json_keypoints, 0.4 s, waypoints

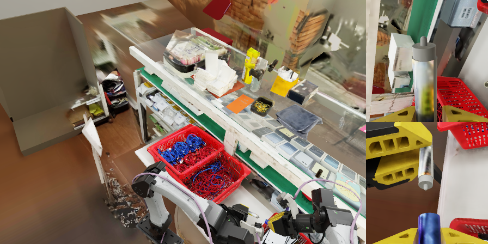R 187 -64 274, -23 78 -58, 90 -5 -42, 14. L 176 31 256, 91 -11 -40, -41 -20 -89, 17. Camera -323 -65 1126, 58 44 -68, 60 -80 0
{"right": {"points": [214.5, -158.2, 343.8, 171.7, -63.5, 281.5, 202.8, -65.2, 266.9]}, "left": {"points": [67.0, 43.7, 303.9, 168.7, 27.0, 239.7, 183.8, 34.3, 272.3]}}

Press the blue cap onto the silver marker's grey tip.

{"right": {"points": [214.3, -158.3, 343.8, 177.7, -63.8, 278.7, 195.7, -64.8, 270.1]}, "left": {"points": [66.1, 31.1, 300.7, 171.2, 20.0, 242.9, 179.5, 23.5, 260.8]}}
